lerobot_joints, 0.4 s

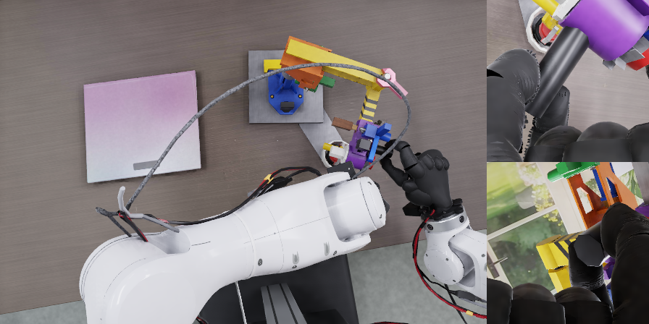R joints -61 -18 -1 -106 -5 2 -74, 398 -230 199, 49 87 -12, -84 42 -35, 15, tips 15 -129 192, 16 -158 188, -2 -123 118, 10 -123 107, 23 -120 99. L joints -19 -94 31 -92 64 -40 5, 348 -133 215, 54 27 -80, -36 -78 -51, 13, tips -15 129 193, -17 151 191, -27 122 117, -12 121 111, 6 120 104. Camera 347 50 1167, 8 -1 -100, -16 -99 0
{"right_j1.pos": -61.0, "right_j2.pos": -17.6, "right_j3.pos": -1.4, "right_j4.pos": -105.5, "right_j5.pos": -4.9, "right_j6.pos": 1.7, "right_j7.pos": -73.8, "right_grip.pos": 16, "right_thumb_x.pos": 15.1, "right_thumb_y.pos": -129.3, "right_thumb_z.pos": 191.8, "right_index_x.pos": 15.6, "right_index_y.pos": -157.6, "right_index_z.pos": 187.9, "right_middle_x.pos": -2.5, "right_middle_y.pos": -122.6, "right_middle_z.pos": 118.2, "right_ring_x.pos": 10.1, "right_ring_y.pos": -123.0, "right_ring_z.pos": 107.3, "right_little_x.pos": 23.4, "right_little_y.pos": -120.4, "right_little_z.pos": 98.9, "left_j1.pos": -18.9, "left_j2.pos": -94.4, "left_j3.pos": 30.5, "left_j4.pos": -92.2, "left_j5.pos": 63.6, "left_j6.pos": -40.1, "left_j7.pos": 5.0, "left_grip.pos": 14, "left_thumb_x.pos": -14.9, "left_thumb_y.pos": 129.1, "left_thumb_z.pos": 192.9, "left_index_x.pos": -17.1, "left_index_y.pos": 151.3, "left_index_z.pos": 191.2, "left_middle_x.pos": -27.4, "left_middle_y.pos": 122.2, "left_middle_z.pos": 116.5, "left_ring_x.pos": -11.8, "left_ring_y.pos": 120.6, "left_ring_z.pos": 111.4, "left_little_x.pos": 6.1, "left_little_y.pos": 119.5, "left_little_z.pos": 103.6}

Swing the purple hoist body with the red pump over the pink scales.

{"right_j1.pos": -59.2, "right_j2.pos": -13.8, "right_j3.pos": -0.2, "right_j4.pos": -110.0, "right_j5.pos": -3.9, "right_j6.pos": 2.1, "right_j7.pos": -71.4, "right_grip.pos": 0, "right_thumb_x.pos": 14.8, "right_thumb_y.pos": -129.0, "right_thumb_z.pos": 192.0, "right_index_x.pos": 15.4, "right_index_y.pos": -158.2, "right_index_z.pos": 188.3, "right_middle_x.pos": -2.5, "right_middle_y.pos": -122.6, "right_middle_z.pos": 118.2, "right_ring_x.pos": 10.1, "right_ring_y.pos": -123.0, "right_ring_z.pos": 107.3, "right_little_x.pos": 23.5, "right_little_y.pos": -120.3, "right_little_z.pos": 99.1, "left_j1.pos": -18.9, "left_j2.pos": -94.4, "left_j3.pos": 30.5, "left_j4.pos": -92.2, "left_j5.pos": 63.6, "left_j6.pos": -40.1, "left_j7.pos": 5.0, "left_grip.pos": 0, "left_thumb_x.pos": -15.6, "left_thumb_y.pos": 128.8, "left_thumb_z.pos": 193.2, "left_index_x.pos": -17.4, "left_index_y.pos": 151.7, "left_index_z.pos": 191.5, "left_middle_x.pos": -27.5, "left_middle_y.pos": 122.3, "left_middle_z.pos": 116.4, "left_ring_x.pos": -11.8, "left_ring_y.pos": 120.6, "left_ring_z.pos": 111.4, "left_little_x.pos": 6.1, "left_little_y.pos": 119.5, "left_little_z.pos": 103.6}
